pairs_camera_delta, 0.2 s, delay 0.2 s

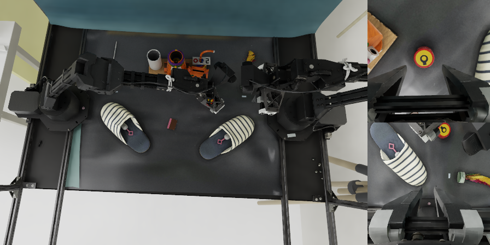R 232 -85 768, -26 21 94, 4 -97 23, 19. L 96 -95 927, 20 7 98, 67 72 -19, 59. Camera 943, 1 -23 -97

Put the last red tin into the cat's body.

R: position x=+0 y=+0 z=+0 rotation rx=+0.0 ry=+0.1 rz=-0.1 grip=+1 | L: position x=+4 y=+1 z=+28 rotation rx=+0.0 ry=-1.0 rz=+0.1 grip=+1
